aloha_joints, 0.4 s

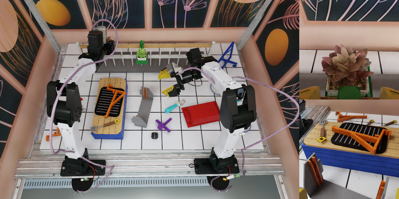R joints 14 105 84 -55 -73 -77, 320 -62 207, -17 94 -29, 98 18 0, 74. L joints -11 114 91 -5 -8 -6, 581 223 204, 89 -2 -46, -1 -100 1, 46. Camera -164 1 945, 48 0 -88, -1 -100 0
[-0.185, 1.985, 1.588, -0.085, -0.144, -0.096, 0.50, 0.239, 1.841, 1.459, -0.963, -1.273, -1.346, 0.80]

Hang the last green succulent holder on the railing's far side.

[-0.199, 1.820, 1.503, -0.189, -0.156, -0.102, 0.51, 0.239, 1.841, 1.459, -0.963, -1.273, -1.346, 0.80]
